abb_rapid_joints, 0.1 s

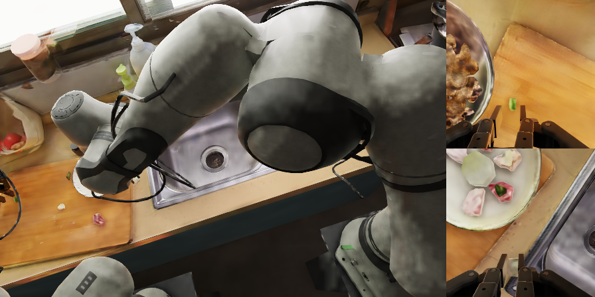R joints 42 36 16 -100 -8 138 27, 372 264 79, -1 6 -100, 53 -85 -6, 17. L joints 46 28 -7 -116 6 143 16, 459 683 59, 0 -1 -100, 32 -95 1, 27. Camera -4 -2 807, 46 -2 -89, -28 -95 -12
T_ROB_R: MoveAbsJ [41.6,36.0,15.7,-100.4,-8.3,137.6,27.5], vmax, fine, tool0;
T_ROB_R: g_MoveTo 17.3;
T_ROB_L: MoveAbsJ [46.2,27.7,-6.6,-116.2,6.1,143.4,15.8], vmax, fine, tool0;
T_ROB_L: g_MoveTo 26.9;

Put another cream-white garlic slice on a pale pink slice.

T_ROB_R: MoveAbsJ [45.3,47.6,15.5,-79.6,-9.5,127.6,26.1], vmax, fine, tool0;
T_ROB_R: g_MoveTo 0.0;
